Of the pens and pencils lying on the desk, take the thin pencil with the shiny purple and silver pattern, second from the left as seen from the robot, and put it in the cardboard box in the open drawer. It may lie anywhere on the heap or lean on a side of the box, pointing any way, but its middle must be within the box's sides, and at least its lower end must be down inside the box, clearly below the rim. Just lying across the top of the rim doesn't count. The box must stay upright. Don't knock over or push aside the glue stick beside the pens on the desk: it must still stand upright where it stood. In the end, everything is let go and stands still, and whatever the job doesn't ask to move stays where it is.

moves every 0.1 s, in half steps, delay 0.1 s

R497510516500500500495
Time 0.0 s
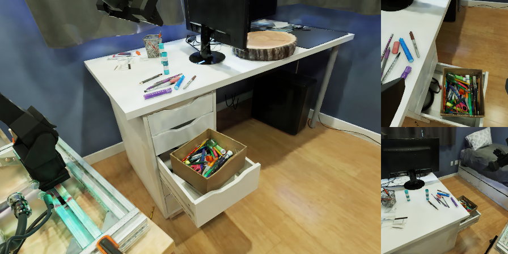C535 R471526408553568550568501427087

R497520532
R493536560500502498491
R493550580502502498492
R490562600502502498485
R491566610502502498492
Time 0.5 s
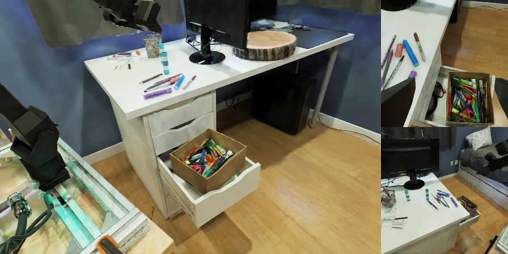C535 R470535422554568550568500427067

R491568612502504498484
R491568610502504498494
R493568612504502498483
R493568612504502498495
R495570610502502498483
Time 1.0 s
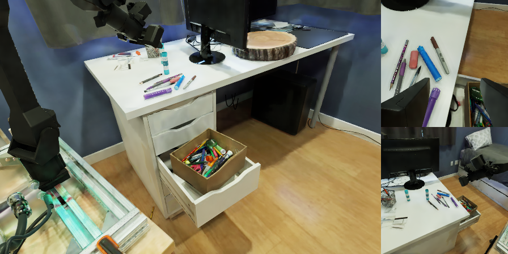C535 R467553450556566550567499426037

R495568610502502498494
R497568610502502496489
R497572610502502496500
R502572606
R502572602502502498500
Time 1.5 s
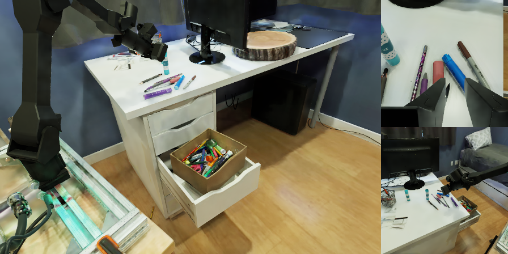C535 R466572477558564550566498425019

R506562584
R507554570502502498500
R508538548
R507528532
R505514514
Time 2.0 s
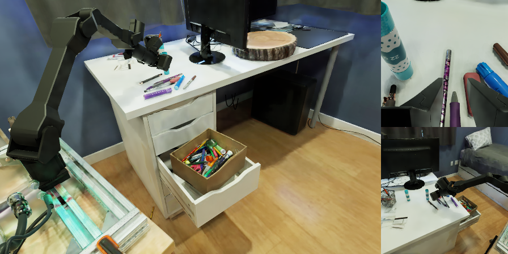C535 R467587494560563550565498424020

R504504504
hold
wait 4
R506508508502502502500
R511518516
R515530523500502504500
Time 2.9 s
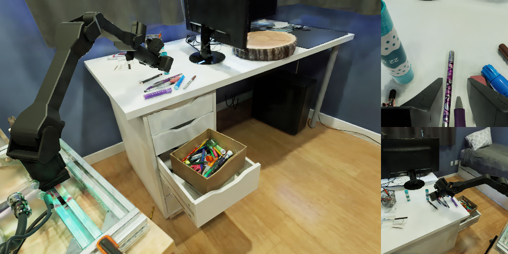C535 R469589497560563550564500423020

R517536525498502506500
R515534521
R513530517
R509526512
R508524510
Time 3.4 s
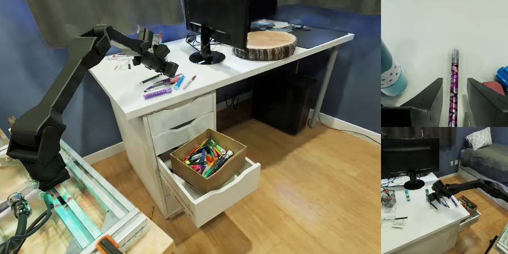C535 R472598501559565548563501423020

R506518506
R504516504
R502508502500500500480
R502502502500500500480
R500504500500500502494
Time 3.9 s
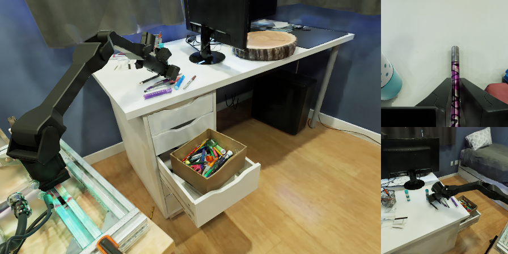C535 R473600502559565548563501422005

hold
R500504498
hold
hold
hold
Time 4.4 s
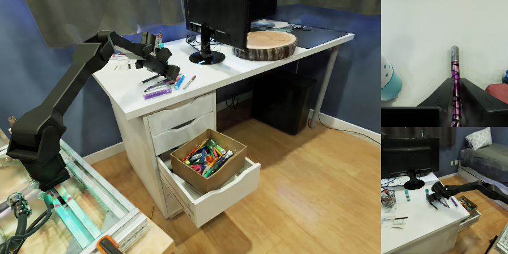C535 R473600502559565549563501422004

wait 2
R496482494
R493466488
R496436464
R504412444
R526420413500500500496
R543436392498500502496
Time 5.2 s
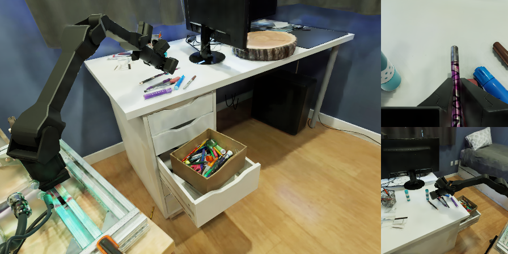C535 R473588493558566548563501422002

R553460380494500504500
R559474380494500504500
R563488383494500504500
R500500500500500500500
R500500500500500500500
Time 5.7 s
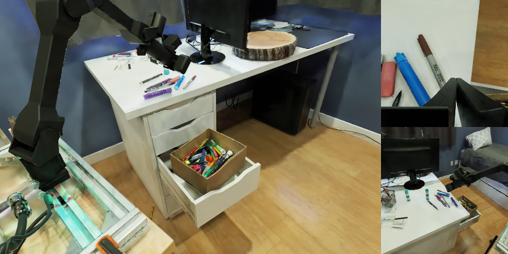C535 R487581467556570544562499422000

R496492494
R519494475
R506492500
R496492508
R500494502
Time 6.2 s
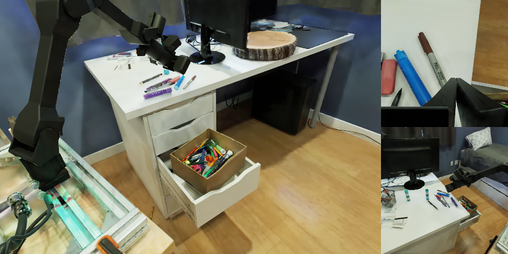C535 R486581467555570545563499423000

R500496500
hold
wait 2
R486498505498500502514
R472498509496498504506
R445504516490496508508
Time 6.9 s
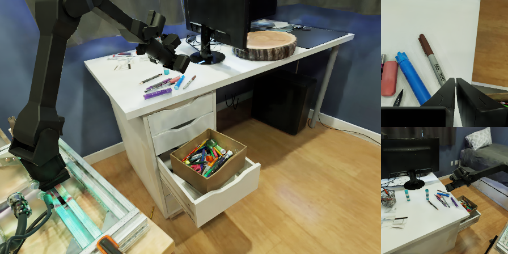C535 R484580467555571544563499422006

R427510521486496509500
R415516524484494511511
R411526526483494513500
R423526521486496511500
R435524517488496509500
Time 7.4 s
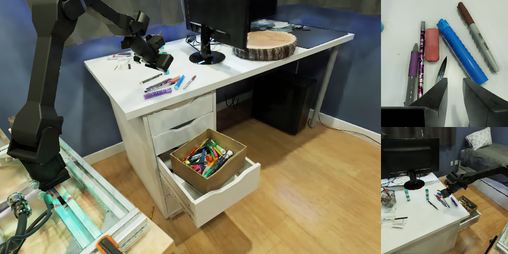C535 R466584473546580537567496426012

R455520512490496508500
R470516509492498506500
R486508503
R494502502
R500502500
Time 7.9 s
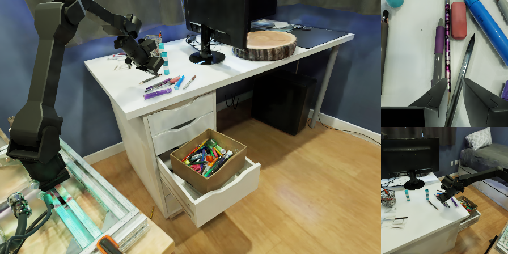C535 R457588476542585532568494427012

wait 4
R506510506
R513518515
R521528523
R525534527
R521536525
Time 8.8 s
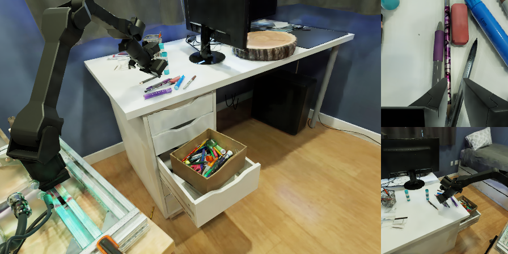C535 R461593479542585532568494427012

R517530521
R511524512
R508518508
R504508504
hold
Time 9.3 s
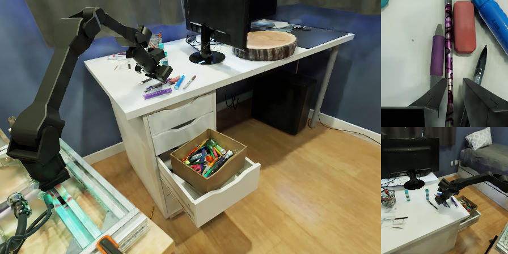C535 R463599482542585532568494427012

hold
hold
R498500504
R498502506
R498506506
R498512502
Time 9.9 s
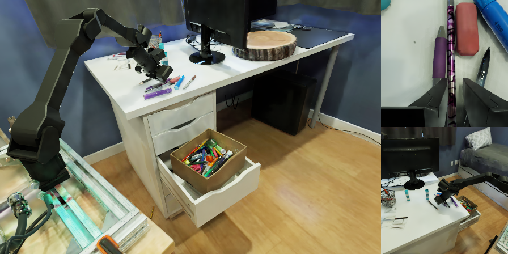C535 R463599483542585532568494427012

R500514500
R500514500
R500512500
R498512498
R498510496500500502488
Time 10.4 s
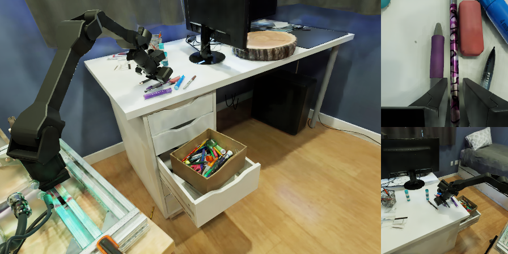C535 R463601484542584534568495427012

R500510496498500502488
R498510496
R498508496
R498510496
R500508496
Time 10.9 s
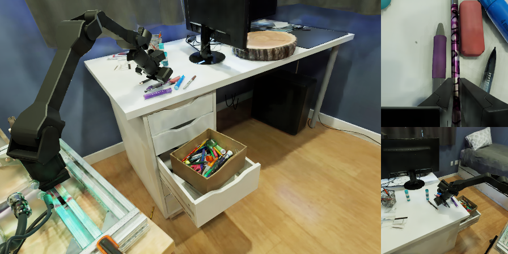C535 R463601484542584534568495427004

R498508496
R500506496
R500506496
R500508496
R500508496
R500504498
R500506498
R500506498
R498506496
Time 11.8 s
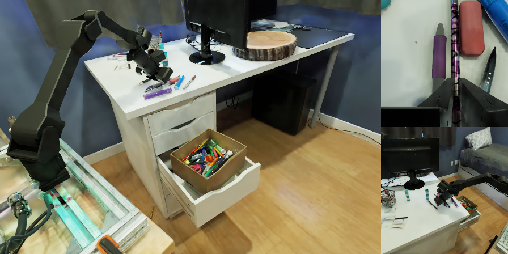C535 R463601484542584534568495427004

R500504498
R500506498
hold
R500504498
R500504498
hold
R500504498
R500504498
R500496498
R500488498
R502476500
R502470502
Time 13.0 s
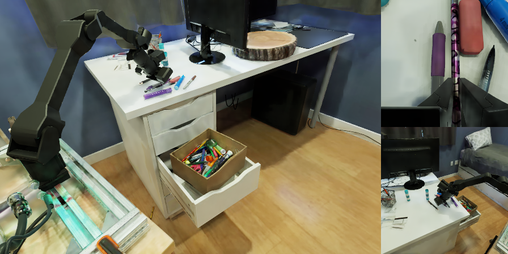C535 R463601483542585532568494427004

R502464504
R502460506
R502472504
R502484504
R502490504
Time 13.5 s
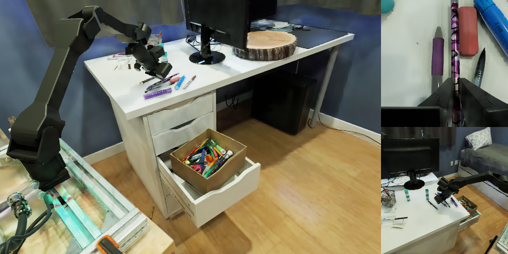C535 R463596483541586531568494427004

R502490504
R502490504
R502490504
R500490504
R500492502
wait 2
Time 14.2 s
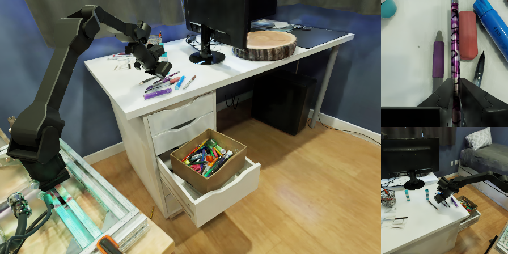C535 R463595483541585532568495427004

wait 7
R498484490
R495468482
R510452448
R523448419
R548460394
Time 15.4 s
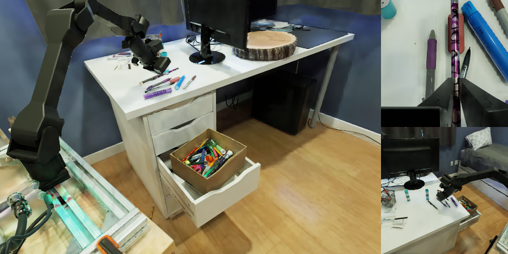C535 R463588477541585532568495427004

R563472387500502500496
R569488385
R573496385500504500496
R573512389
R573526391502504500496
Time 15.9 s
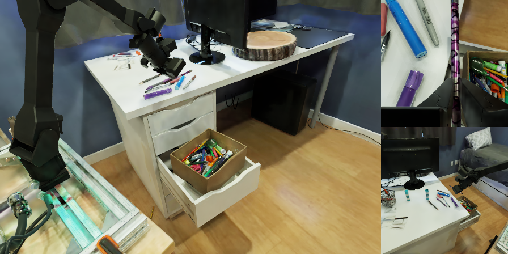C535 R480583449541585532567495426004

R568554401
R564576411500504500496
R547602430
R538616446500502500496
R525624465
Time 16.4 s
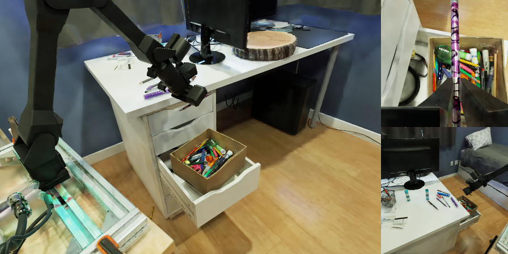C535 R495600426542585531564496423004

R519626475
R510610488
R506596494
R504566498
R500548500
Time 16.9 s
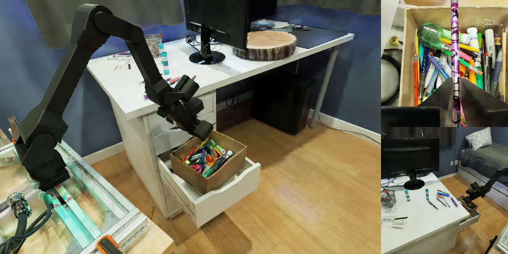C535 R498627421542585531564497423004

R502522500
R502508500
hold
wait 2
R502518504
R508536508
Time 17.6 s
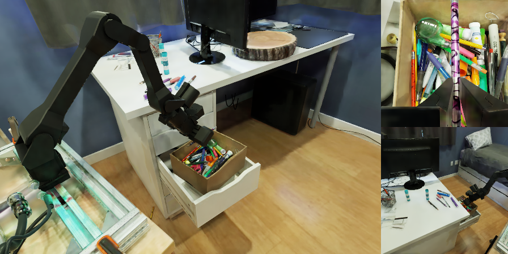C535 R499632422542585531564497423004

R510562510
R514576511
R512574508
R508566508500500502496
R506554504
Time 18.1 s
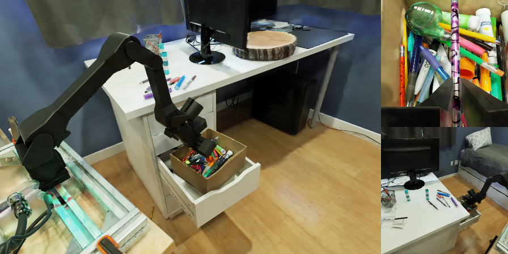C535 R501648424542585531564497423004

R504546502
R502536500
R502526500
R498514500
R498504500
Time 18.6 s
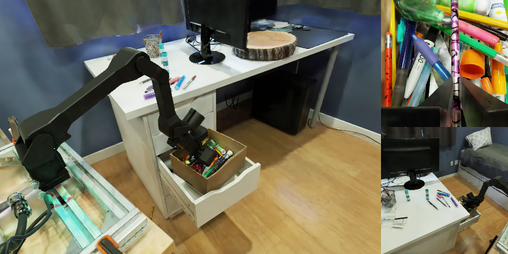C535 R501657424541586531564497423004

hold
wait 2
R500500500498500500516
R502500498498500500516
R500500502500500500515
hold
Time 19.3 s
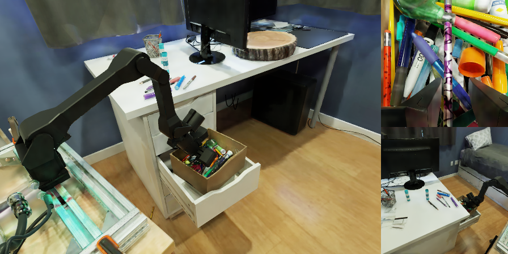C535 R501657424541586531564497423020

hold
hold
hold
R498482498
R498462498
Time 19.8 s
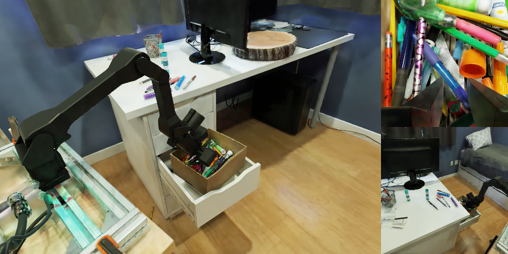C535 R501657424541586531564497423020

R490428492500500500540
R485402483500500500540
R475394475500500500540
R469398471500500500530
R473424473500500500517
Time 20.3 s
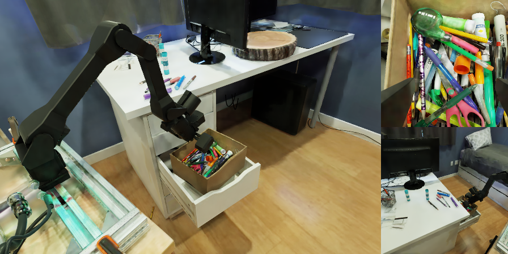C535 R498636421541586531564497423076

R479448481
R490474492
R496494496
hold
hold
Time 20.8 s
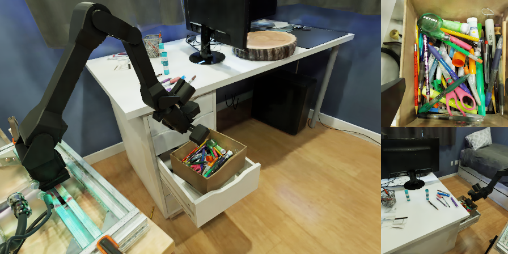C535 R495627418542585531564497423086

hold
hold
hold
hold
hold
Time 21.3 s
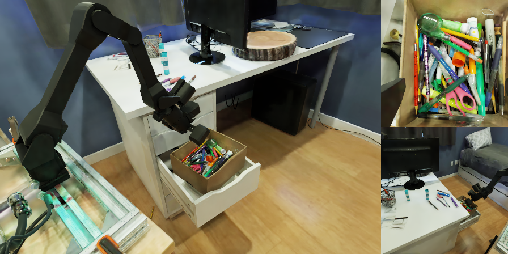C535 R495627418541586531564497423086

hold
hold
hold
hold
hold
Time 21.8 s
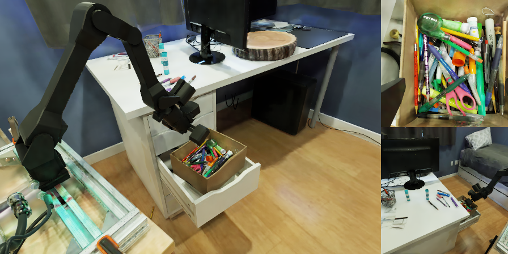C535 R495627418541586531564497423086

done
